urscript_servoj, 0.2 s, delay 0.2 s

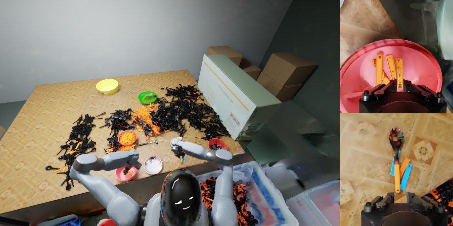R joints 19 74 -69 77 158 -15 84, 519 -60 85, 11 -22 -97, -18 -96 19, 24. L joints -40 -31 107 -102 4 29 64, 354 421 42, -9 34 -94, -94 28 19, 13. Camera -109 45 1310, 70 2 -71, 7 -100 3
servoj([0.3345, 1.2848, -1.1970, 1.3523, 2.7491, -0.2701, 1.4714]) # right
rq_move(195) # right
servoj([-0.6930, -0.5351, 1.8759, -1.7752, 0.0613, 0.5037, 1.1251]) # left
rq_move(223) # left

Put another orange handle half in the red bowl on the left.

servoj([0.3399, 1.2981, -1.2019, 1.3459, 2.7539, -0.2727, 1.4700]) # right
servoj([-0.6779, -0.5425, 1.8739, -1.7622, 0.0588, 0.5028, 1.1113]) # left
rq_move(255) # left
